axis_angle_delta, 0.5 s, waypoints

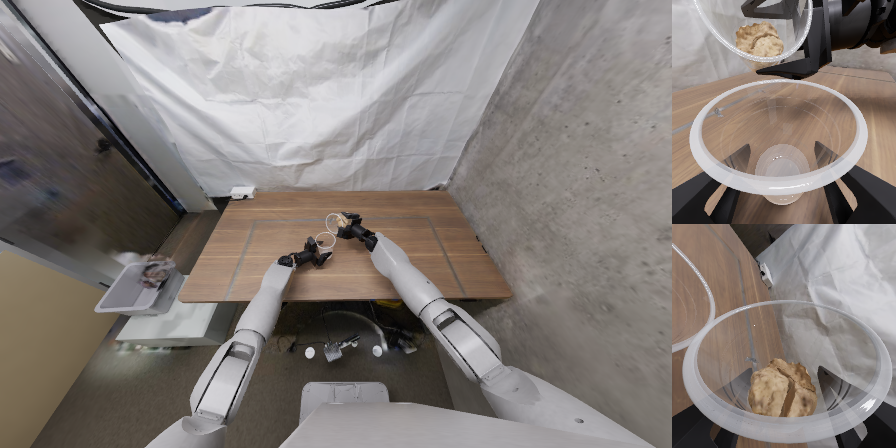R 773 31 154, 73 66 -15, 39 -23 89, 76. L 675 108 60, 56 -80 -21, -82 -57 0, 76. Base. Camera 158 61 831, 66 0 -75, 0 -100 1

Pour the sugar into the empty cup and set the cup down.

right position: -1.5 1.7 1.9; rotation: -0.63 -0.77 0.07 19.3; gripper: 7.3
left position: 0.0 0.0 0.0; rotation: 0.47 0.80 -0.39 0.1; gripper: 7.4
base: 0.0 0.0 0.0
